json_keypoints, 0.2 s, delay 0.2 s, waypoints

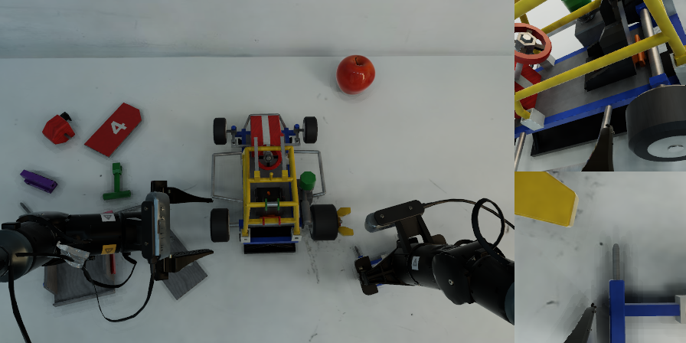R 337 -197 15, 36 10 -93, 28 -96 1, 99. L 373 104 82, 26 -86 -43, -87 -2 -49, 72. Camera 97 23 684, 53 0 -85, -1 -100 0
{"right": {"points": [293.5, -209.7, 126.0, 320.4, -140.4, 14.6, 354.0, -254.6, 15.2]}, "left": {"points": [342.0, 207.3, 133.9, 333.3, 103.2, 59.1, 413.4, 104.6, 104.6]}}

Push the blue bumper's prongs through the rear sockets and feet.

{"right": {"points": [294.4, -209.3, 123.9, 322.0, -141.5, 12.7, 354.8, -252.3, 13.2]}, "left": {"points": [340.7, 206.9, 133.2, 332.7, 102.8, 58.2, 412.6, 104.5, 103.9]}}
